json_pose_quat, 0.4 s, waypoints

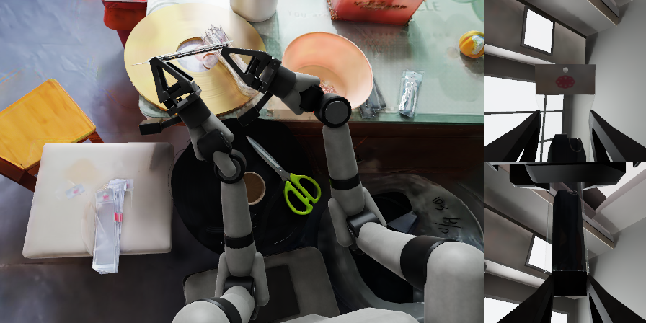R 543 58 249, 49 83 27, -66 16 74, 29. L 556 188 226, 71 45 53, -66 17 73, 42. Camera 150 173 719, 34 -18 -92, -22 -97 11
{"right": {"position": [0.543, 0.058, 0.249], "rotation": [0.462, -0.050, 0.604, 0.648], "gripper": 0.029}, "left": {"position": [0.556, 0.188, 0.226], "rotation": [0.605, 0.116, 0.469, 0.632], "gripper": 0.042}}

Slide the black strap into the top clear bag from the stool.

{"right": {"rotation": [0.463, -0.049, 0.603, 0.648], "gripper": 0.055}, "left": {"position": [0.556, 0.187, 0.226], "rotation": [0.605, 0.116, 0.469, 0.633], "gripper": 0.030}}
